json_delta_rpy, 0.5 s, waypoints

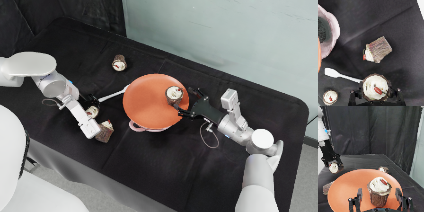R 523 -82 177, 19 98 -3, 98 -19 5, 70. L 373 195 111, 26 -7 -96, -87 42 -26, 50. Camera 73 -227 871, 47 25 -84, 47 -88 0

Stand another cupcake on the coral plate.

{"right": {"position": {"x": -62.6, "y": 1.3, "z": 15.8}, "rotation": {"roll": -22.6, "pitch": -23.4, "yaw": 18.9}, "grip": 1.00}, "left": {"position": {"x": 62.4, "y": -37.5, "z": 55.3}, "rotation": {"roll": -20.2, "pitch": 4.6, "yaw": 11.1}, "grip": 0.52}}
